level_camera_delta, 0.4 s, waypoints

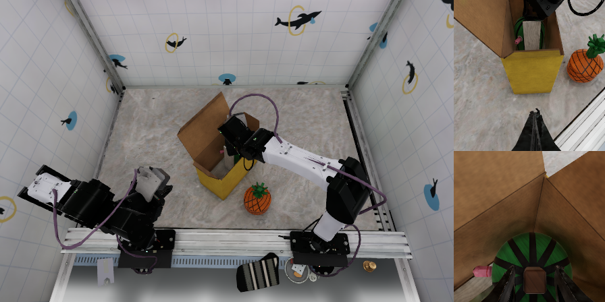R 15 761 484, -13 76 63, 97 -2 23, 31. L -183 645 254, 54 58 61, 75 -1 -66, 0. Camera 946, -3 87 50, 100 3 0

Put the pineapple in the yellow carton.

R502431485501494501501 L500500500500500500500
